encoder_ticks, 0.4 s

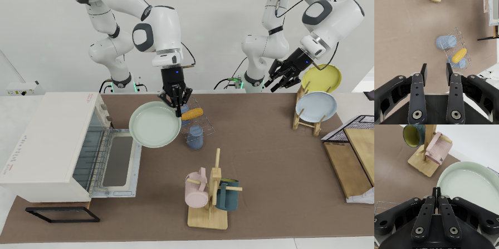R joints 35 -5 0 -115 -26 141 23, 561 -64 337, 59 12 -79, 43 -88 19, 3. L joints -25 -32 17 -132 -29 113 12, 440 300 348, 16 -58 -80, -17 -81 56, 36. Camera 1051 -58 916, -61 3 -80, 4 100 1
2451,1987,2042,742,1750,3656,2310,3,1762,1681,2240,545,1719,3334,2183,36

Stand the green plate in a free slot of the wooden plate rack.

2495,1939,2047,710,1866,3648,2160,0,1743,1598,2295,456,1634,3374,2299,36
